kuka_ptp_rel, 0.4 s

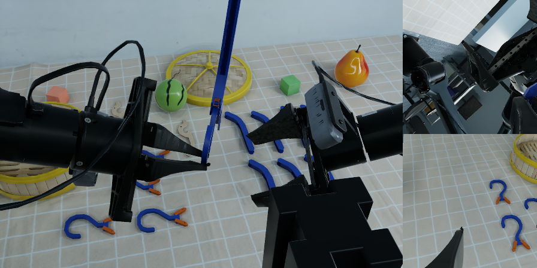R joints 17 71 -45 71 56 -101, 226 -57 234, 19 87 -45, 98 -20 3, 98. L joints -20 67 -60 -64 67 -49, 185 38 310, 5 -90 -43, 68 -29 68, 6. Camera -111 76 647, 70 -11 -71, -16 -99 0

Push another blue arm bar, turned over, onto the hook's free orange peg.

R: PTP_REL {A1 0.08, A2 0.03, A3 -0.06, A4 0.05, A5 -0.06, A6 -0.02}
R: GRIP(99.8)
L: PTP_REL {A1 -2.71, A2 2.67, A3 -2.95, A4 17.09, A5 -5.34, A6 29.10}
L: GRIP(0.0)
